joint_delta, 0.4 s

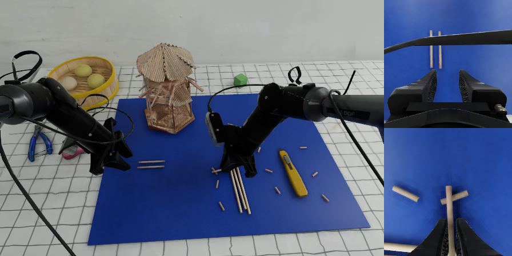R joints 24 123 -85 29 54 -90, 348 -34 22, -10 39 -92, 98 18 -3, 6. L joints 1 109 -71 -33 62 -70, 349 211 60, -2 -48 -88, -100 0 2, 30. Camera 27 60 535, 66 -2 -75, -3 -100 0

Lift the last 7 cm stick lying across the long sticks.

R500500501501498500494 L500496499507505502500
